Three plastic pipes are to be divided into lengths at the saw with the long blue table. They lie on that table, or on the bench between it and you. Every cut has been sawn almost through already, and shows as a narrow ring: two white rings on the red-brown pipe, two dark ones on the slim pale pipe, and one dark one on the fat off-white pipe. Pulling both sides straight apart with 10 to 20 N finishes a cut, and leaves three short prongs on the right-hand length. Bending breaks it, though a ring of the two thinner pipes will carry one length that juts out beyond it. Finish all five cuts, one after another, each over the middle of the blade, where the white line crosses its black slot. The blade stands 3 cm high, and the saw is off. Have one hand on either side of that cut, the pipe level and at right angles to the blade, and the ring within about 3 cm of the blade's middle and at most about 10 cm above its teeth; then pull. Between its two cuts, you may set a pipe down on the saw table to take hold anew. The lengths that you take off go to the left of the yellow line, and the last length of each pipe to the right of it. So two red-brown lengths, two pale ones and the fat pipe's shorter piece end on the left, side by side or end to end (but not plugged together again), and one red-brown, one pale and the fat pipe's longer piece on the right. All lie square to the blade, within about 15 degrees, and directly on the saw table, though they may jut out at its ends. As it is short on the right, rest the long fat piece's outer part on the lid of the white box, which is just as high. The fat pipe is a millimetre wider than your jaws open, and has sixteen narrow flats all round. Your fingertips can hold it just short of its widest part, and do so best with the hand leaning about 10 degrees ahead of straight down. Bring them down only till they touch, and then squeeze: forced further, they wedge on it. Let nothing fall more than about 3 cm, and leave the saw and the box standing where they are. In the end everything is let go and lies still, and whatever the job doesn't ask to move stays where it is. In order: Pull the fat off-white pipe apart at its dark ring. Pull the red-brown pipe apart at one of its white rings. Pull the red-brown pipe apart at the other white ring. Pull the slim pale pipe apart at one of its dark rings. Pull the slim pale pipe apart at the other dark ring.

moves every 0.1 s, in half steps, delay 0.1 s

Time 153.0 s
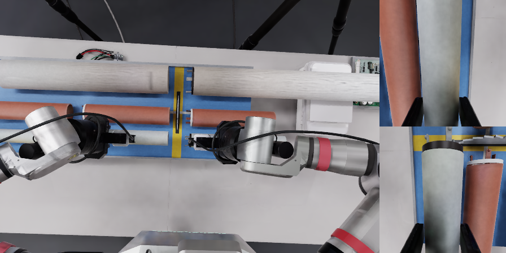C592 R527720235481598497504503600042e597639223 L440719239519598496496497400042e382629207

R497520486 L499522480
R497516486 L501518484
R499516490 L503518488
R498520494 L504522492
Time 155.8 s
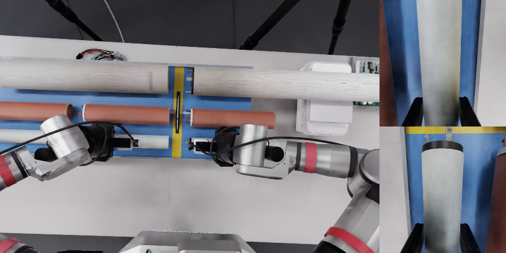C592 R527736232481598498504503600042e596648221 L439735236519598496496497400042e384638207

R498502500500500500519 L502504498500500500518
R498500500500500500519 L502502498500500500518
R500500500500500500516 L502502496500500500516
L502500496
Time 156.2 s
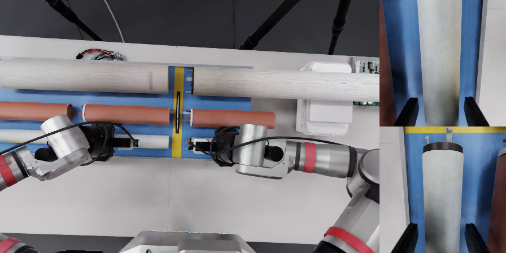C592 R526736232481598498504503600059e596649221 L439735236519598496496497400059e384638207

L502500496
hold
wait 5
R500488500 L500488500
R500476500 L500476500
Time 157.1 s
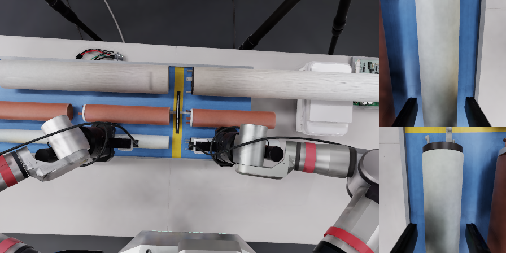C592 R527735231481598497504504600059e596648221 L440735235519598496496496400059e383638207

R496468502 L500470504
R496474504 L500474506
R498474504 L500474504
R500470502 L498470504
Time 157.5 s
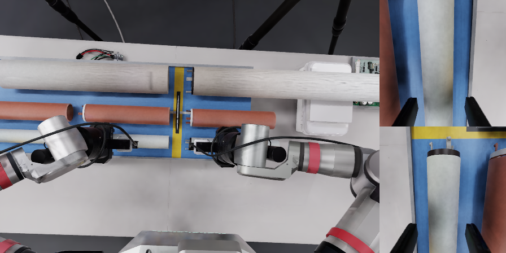C592 R527730232481598497504504600059e597645221 L440730235519598496496496400059e383634207

R498468502 L498468506
R498468502 L498470506
R498476504 L500476504
R500476506 L498476506
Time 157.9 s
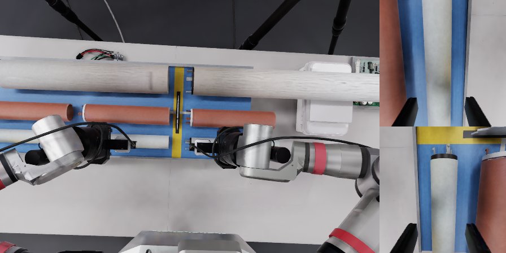C592 R527724232481598497504504600059e598642221 L439724235519598496496496400059e382630206

R502472506 L496472508
R502470508 L495470510
R502470506 L495470510
R502476504 L496476508
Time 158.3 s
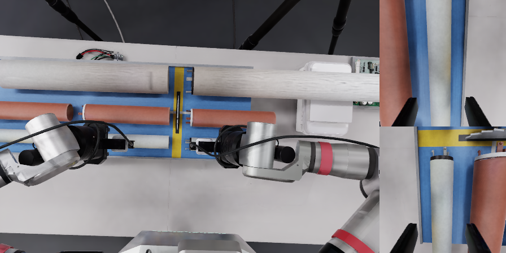C592 R528719233481598497505504600059e599639221 L438719236519598495496496400059e381626205

R502476506e508494494 L494476508
R504474508e510494494 L494474508
R504474506 L493472512
R502484504 L496482508
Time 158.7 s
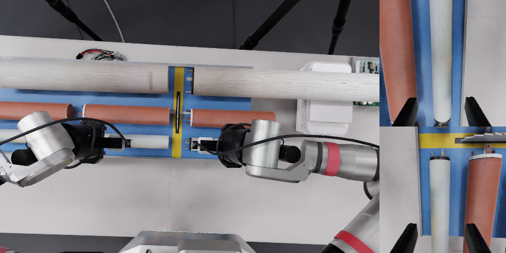C592 R529714234481598497505504600059e600637220 L437714238519598495496496400059e381623205

R498492504 L498492506
hold
hold
hold
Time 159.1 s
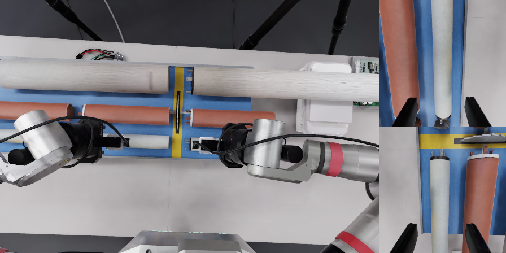C592 R529714234481598497504504600059e601636220 L437713238519598496496496400059e381622204

hold
hold
hold
hold
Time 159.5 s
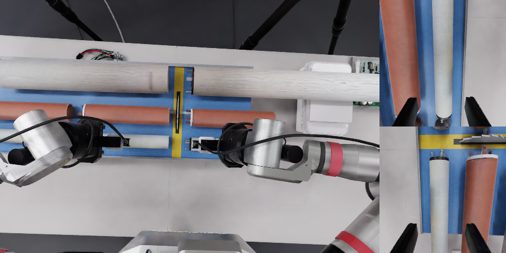C592 R529713234481598498504503600059e601636220 L437713238519598496496497400059e381622204

hold
hold
hold
hold
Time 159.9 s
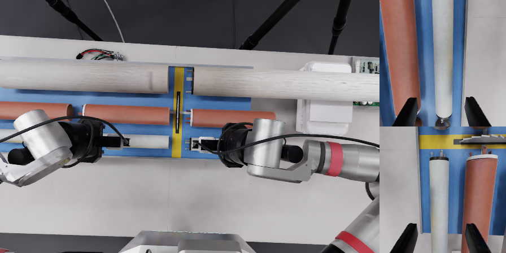C592 R529713234481598498504503600059e601636220 L437713238519598496496497400059e381622204

hold
hold
hold
hold
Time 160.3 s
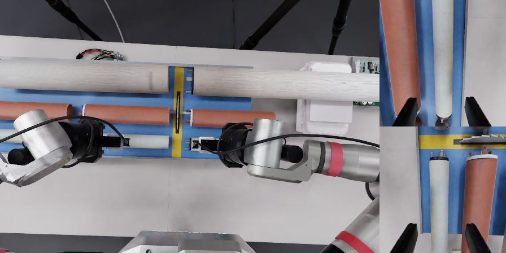C592 R529713234481598498504503600059e601636220 L437713238519598496496497400059e381622204

done
